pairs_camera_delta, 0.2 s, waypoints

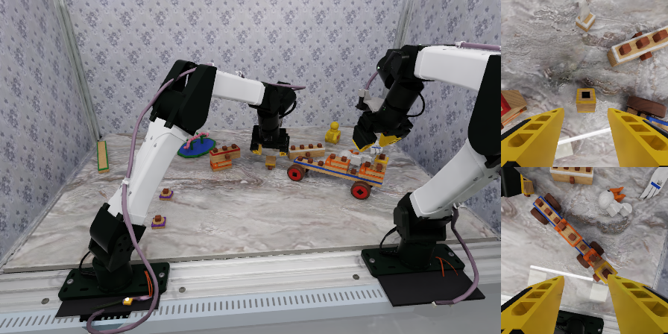R 310 -58 784, -11 62 78, 96 -14 25, 58. L 62 -49 971, 9 52 85, 98 8 -15, 58. Camera 510, 0 -87 -50

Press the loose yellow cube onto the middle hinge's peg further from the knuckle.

R: position x=+0 y=+0 z=+0 rotation rx=-0.1 ry=+0.0 rz=+0.0 grip=+1 | L: position x=+2 y=-2 z=+6 rotation rx=+1.5 ry=-0.9 rz=-0.5
